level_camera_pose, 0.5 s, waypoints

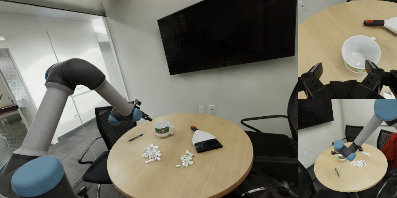R -92 410 1012, 66 71 23, 31 2 -95, 85. Camera 559, -6 25 97, 97 23 0
R477603503566571523531502405085

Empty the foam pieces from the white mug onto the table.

done
